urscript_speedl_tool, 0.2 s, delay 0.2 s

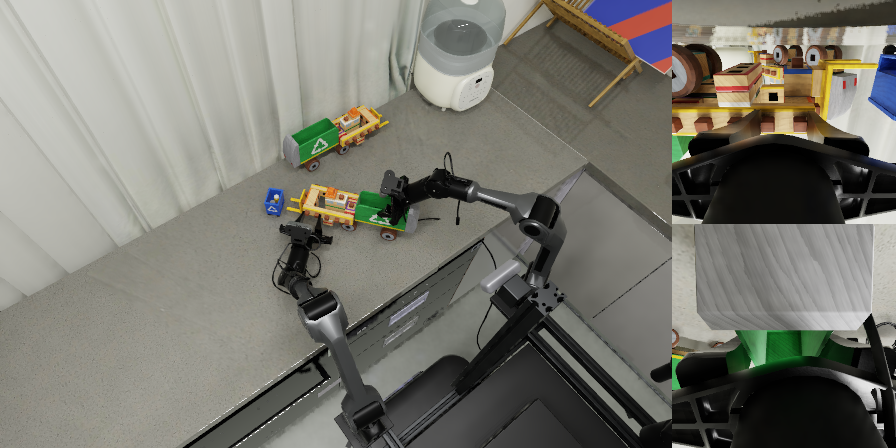R 145 1167 783, -58 80 15, -26 -1 -96, 58. L -76 1232 782, 27 2 96, -96 0 27, 45. Camera 1302, 0 85 52, 100 0 0

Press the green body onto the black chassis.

speedl(in_tool([0.005, -0.002, 0.006, -0.01, 0.01, 0.00]), a=5) # right
rq_move(203) # right
speedl(in_tool([0.001, -0.003, 0.002, 0.00, 0.00, 0.00]), a=5) # left
rq_move(255) # left
